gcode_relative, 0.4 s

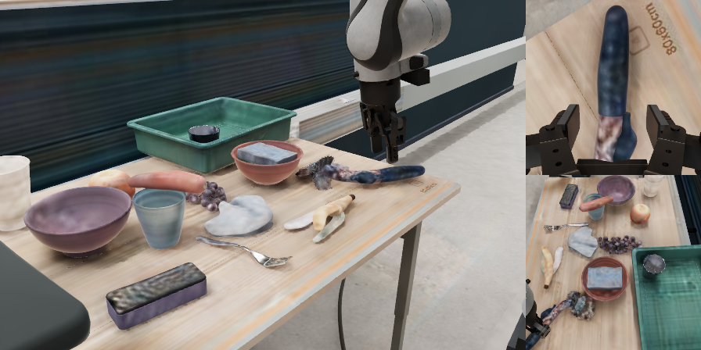R 394 -268 72, -10 -15 -98, -82 57 0, 52. Camera 23 597 409, 57 -72 -40, -79 -62 0

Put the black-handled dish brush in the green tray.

G91 G1 X-2.3 Y-3.1 Z-24.9 A0.0 B-0.2 C-0.1 S52.2
